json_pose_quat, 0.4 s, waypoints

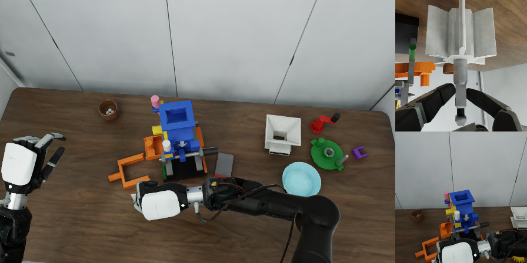R 337 113 131, 64 58 -51, -64 76 5, 12, tips 0 139 178, -5 168 174, -16 123 108, -30 128 112, -51 130 118. L 407 321 248, 66 -46 -59, 54 -26 80, 19, tips 44 143 166, 43 179 163, 39 129 100, 54 131 101, 76 130 103. Camera 102 -56 1005, 44 4 -90, 8 -100 0
{"right": {"position": [0.337, 0.113, 0.131], "rotation": [0.458, -0.285, 0.820, 0.192], "gripper": 0.012, "thumb": [0.000, 0.139, 0.178], "index": [-0.005, 0.168, 0.174], "middle": [-0.016, 0.123, 0.108], "ring": [-0.030, 0.128, 0.112], "little": [-0.051, 0.130, 0.118]}, "left": {"position": [0.407, 0.321, 0.248], "rotation": [0.408, 0.771, 0.450, 0.190], "gripper": 0.019, "thumb": [0.044, 0.143, 0.166], "index": [0.043, 0.179, 0.163], "middle": [0.039, 0.129, 0.100], "ring": [0.054, 0.131, 0.101], "little": [0.076, 0.130, 0.103]}}

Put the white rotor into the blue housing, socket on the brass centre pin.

{"right": {"position": [0.338, 0.113, 0.142], "rotation": [0.466, -0.283, 0.816, 0.192], "gripper": 0.000}, "left": {"rotation": [0.409, 0.771, 0.450, 0.189], "gripper": 0.025, "thumb": [0.044, 0.144, 0.166], "index": [0.043, 0.178, 0.162]}}
